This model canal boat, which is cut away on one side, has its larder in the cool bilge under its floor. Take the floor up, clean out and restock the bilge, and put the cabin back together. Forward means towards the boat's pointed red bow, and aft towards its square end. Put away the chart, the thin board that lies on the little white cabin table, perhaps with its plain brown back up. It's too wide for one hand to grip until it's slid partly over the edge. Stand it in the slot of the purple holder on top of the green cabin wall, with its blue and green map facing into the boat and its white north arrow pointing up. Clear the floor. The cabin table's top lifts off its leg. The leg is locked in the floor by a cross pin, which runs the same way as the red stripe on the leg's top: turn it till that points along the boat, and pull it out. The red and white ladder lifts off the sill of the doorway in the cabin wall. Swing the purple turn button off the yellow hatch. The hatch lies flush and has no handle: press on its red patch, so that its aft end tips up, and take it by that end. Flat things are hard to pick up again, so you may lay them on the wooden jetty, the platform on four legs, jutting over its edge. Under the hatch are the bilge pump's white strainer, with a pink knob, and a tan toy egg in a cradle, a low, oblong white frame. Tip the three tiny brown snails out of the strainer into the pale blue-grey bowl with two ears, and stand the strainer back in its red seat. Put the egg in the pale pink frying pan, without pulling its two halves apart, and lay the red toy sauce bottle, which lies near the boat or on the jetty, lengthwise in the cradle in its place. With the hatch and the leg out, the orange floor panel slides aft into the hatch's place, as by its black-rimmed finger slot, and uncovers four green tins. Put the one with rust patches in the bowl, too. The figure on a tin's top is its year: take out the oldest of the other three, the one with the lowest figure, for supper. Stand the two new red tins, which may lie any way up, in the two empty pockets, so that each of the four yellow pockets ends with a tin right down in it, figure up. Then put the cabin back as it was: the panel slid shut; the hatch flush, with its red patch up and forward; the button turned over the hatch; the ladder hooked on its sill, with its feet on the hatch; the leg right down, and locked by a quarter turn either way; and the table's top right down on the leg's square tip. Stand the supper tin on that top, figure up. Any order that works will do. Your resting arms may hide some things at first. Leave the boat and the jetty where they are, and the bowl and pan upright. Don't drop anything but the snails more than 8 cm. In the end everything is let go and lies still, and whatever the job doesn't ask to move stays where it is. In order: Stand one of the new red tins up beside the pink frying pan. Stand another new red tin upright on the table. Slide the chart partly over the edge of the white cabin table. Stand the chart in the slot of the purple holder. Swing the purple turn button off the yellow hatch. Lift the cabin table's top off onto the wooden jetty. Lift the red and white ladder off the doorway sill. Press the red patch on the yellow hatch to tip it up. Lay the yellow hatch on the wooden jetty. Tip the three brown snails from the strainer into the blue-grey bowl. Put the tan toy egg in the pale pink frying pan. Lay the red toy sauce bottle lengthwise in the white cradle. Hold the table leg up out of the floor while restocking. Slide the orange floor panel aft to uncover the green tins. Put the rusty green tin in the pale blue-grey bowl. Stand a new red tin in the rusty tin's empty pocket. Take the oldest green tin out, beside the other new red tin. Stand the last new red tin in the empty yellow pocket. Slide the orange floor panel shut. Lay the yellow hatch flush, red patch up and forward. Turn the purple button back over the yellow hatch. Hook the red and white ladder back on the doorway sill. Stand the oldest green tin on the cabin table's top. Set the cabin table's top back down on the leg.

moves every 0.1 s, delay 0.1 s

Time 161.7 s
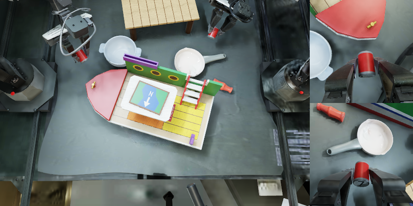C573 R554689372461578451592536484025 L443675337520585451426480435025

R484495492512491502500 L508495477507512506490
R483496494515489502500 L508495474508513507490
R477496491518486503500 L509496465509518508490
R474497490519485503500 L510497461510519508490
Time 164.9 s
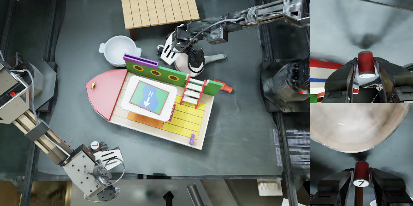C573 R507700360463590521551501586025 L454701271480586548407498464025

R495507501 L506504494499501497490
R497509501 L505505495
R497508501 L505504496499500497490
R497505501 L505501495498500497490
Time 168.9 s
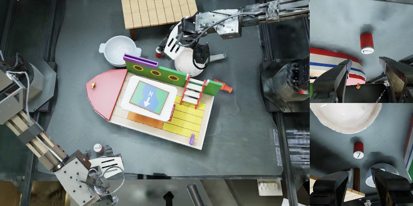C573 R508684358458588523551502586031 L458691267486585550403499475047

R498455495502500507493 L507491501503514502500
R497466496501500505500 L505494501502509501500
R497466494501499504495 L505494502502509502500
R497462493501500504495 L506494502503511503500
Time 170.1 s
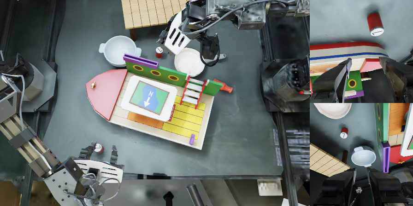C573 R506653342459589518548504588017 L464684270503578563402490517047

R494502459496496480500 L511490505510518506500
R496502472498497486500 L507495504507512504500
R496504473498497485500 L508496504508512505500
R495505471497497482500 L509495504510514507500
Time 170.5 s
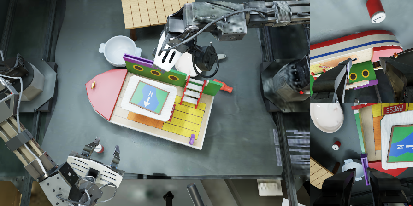C573 R504653329477596513544498590017 L467681271511572568408482534047

R497513469497497480500 L510493506512516508500
R498520471497497481500 L510495505513516509500
R499525484498499488500 L510496506515516509500
R500527494499500494500 L511498506516515510500
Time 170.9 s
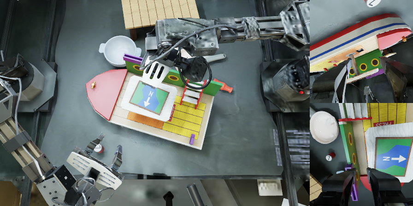C573 R503659319499599510540491591017 L470677272518565573418469548047

R500517500 L511499506516515510500
R501510501 L510500506517514511500
R502505501 L510499506517513511494
R503505501 L510500506518513511494
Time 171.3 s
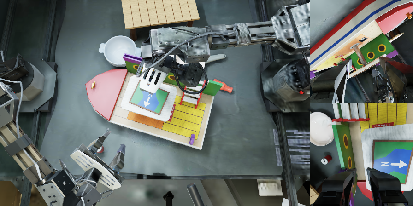C573 R502663318500600510539491592017 L474674274526555579432451555046

R503504501 L511500506518512512494
R503504501 L511501506519512512500
R502502501 L510501507519510512500
R501501502 L510501506520510512500
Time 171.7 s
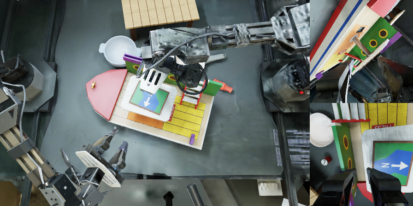C573 R503664318501600510539491592017 L478672275532544584448433554040

L510502507520509513494
L510502507520508513494
L510503507521507513493
L510502507521507514500
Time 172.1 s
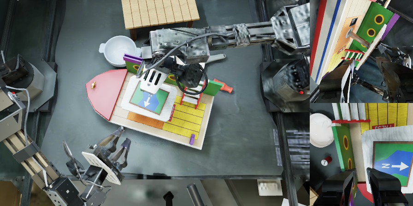C573 R503664318502600510539491591017 L481670276536531588464417544034

L511503508521506514500
L511502509521505514500
L510503510521503513500
L510503509520502512500
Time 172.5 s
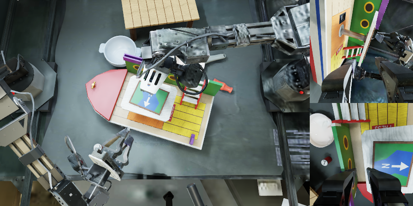C573 R503664318502600510539491591017 L484668277541518590481406527031

L508504509516501510500
L508504508515501510500
L508503508516501510500
L508504508516501510500
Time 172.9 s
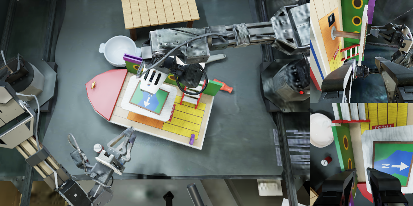C573 R503664318502600510539491591017 L487667278542508590492401512031

L506505507511500507500
L503507507507499504500
L501507506505499503500
L501508505505499503500
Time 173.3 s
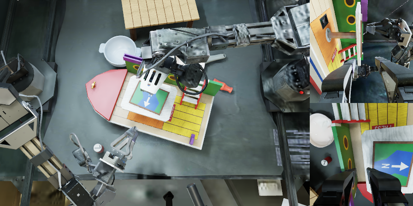C573 R503664318502600510539491591017 L488666279543503590497400504031

L501508505504499503500
L501508505504499503500
L500506505503499503500
L500504504503499502500
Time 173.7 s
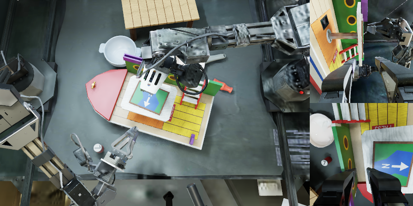C573 R503664318502600510539491591017 L488668280542501591499400502031

L500502502
hold
hold
hold
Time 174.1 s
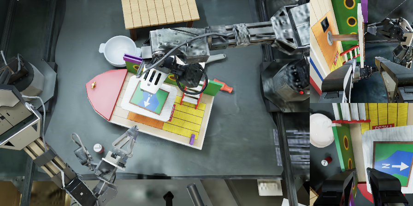C573 R503664318502600510539491591017 L488668280542500591500400500031

hold
R500503499
R500506499
R500507499
R500508498
R500509498
R500510498
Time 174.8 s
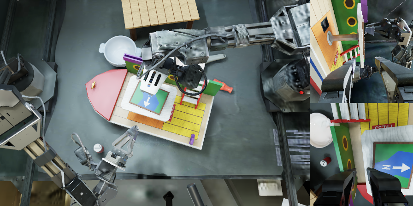C573 R503666318501600509539491591017 L488668280542500591500400500031

R500507498
R500505498
R501504499
R501504498
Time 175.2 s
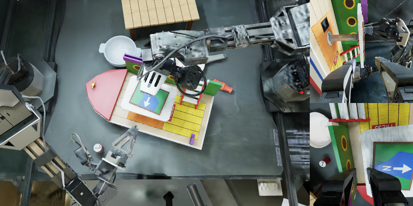C573 R502667318501600509539491591017 L488668280542500591500400500031

R501504498
R500503498
R500502499
hold
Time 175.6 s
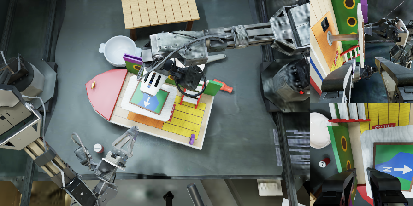C573 R503668318501600509540491591017 L488668280542500591500400500031

hold
hold
R498501495 L503500507
R496501491 L506500515
R493499484 L509499520
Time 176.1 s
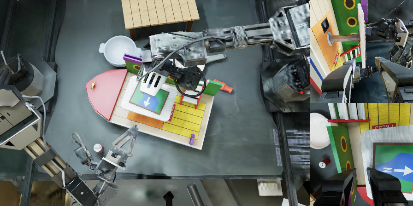C573 R503669318502600510540490591017 L489669281542500591501400499031

R492497479 L509496521
R493497482 L506493513
R494497482 L503492505498501498500
R493498480 L501492500498501498500
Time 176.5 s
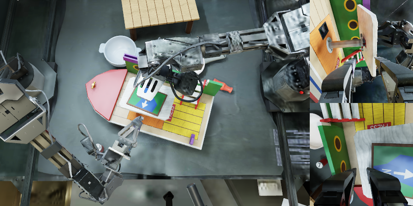C573 R501669315503599510541490591017 L491671288541499591502400498031

R493498479500497501500 L500492499498501498500
R496498481499497501500 L500492499498501498500
R497499481499497500500 L500492499498500498500
R496501481 L500494499
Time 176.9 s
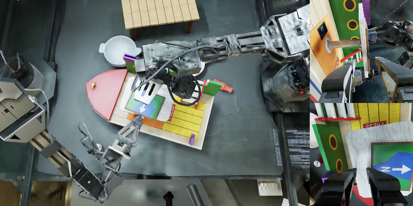C573 R499668313502599510541490591016 L491670288541499591502400499031

R496501482 L500497499
R496501482 L500498499
R497500482 L500498499
R498501485
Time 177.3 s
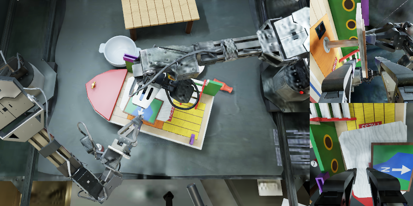C573 R498668310502599510541490591016 L491669288541500591501400499031

R499501488
R499500489
R499500489
R499501489
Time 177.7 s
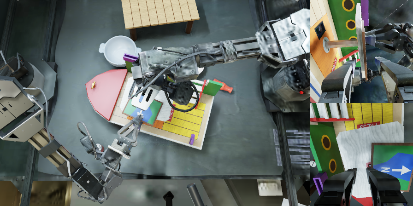C573 R498668309502599510541490591016 L491669288541500591500400500031

R500500490
R500500492
R500499493
R500499493
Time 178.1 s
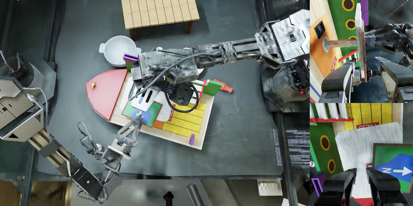C573 R498668308503599510540490591016 L491668288541500591500400500031

R500499497 L500501500500500500469
R500498501500500500500 L500501499500501500469
R501489502 L500500500500500500483
R501482504
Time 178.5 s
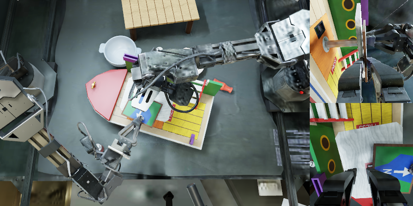C573 R498668308503599510540489591016 L491668288541500591500400500002

R500482504
R500481507
R500481509
R500481510
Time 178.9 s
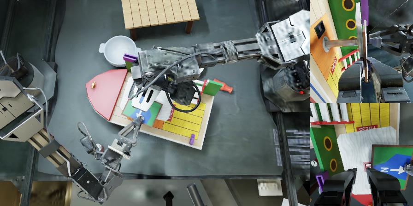C573 R499664307504599510540489591016 L491668288541500591500400500002

R499482511
R499483511
R499484512
R500485512
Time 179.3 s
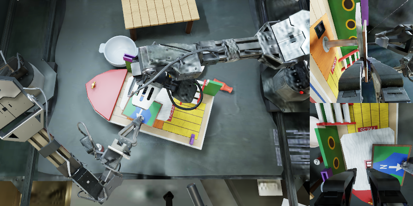C573 R499660307504599510539489591016 L491668288541500591500400500002

R500485512
R499486512
R499489512
R498491511
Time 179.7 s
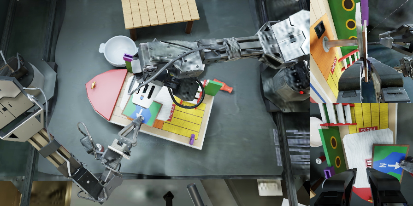C573 R499658308504599510539489592016 L491668288541500591500400500002

R498493511
R498493511
R499494511
R499495511
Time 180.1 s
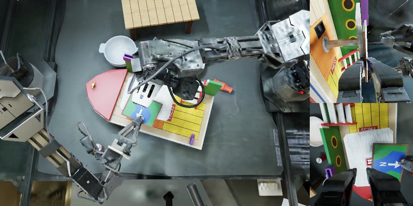C573 R499657308503599510539490592016 L491668288541500591500400500002

R500495507
R500495503
R500496501
R500496499
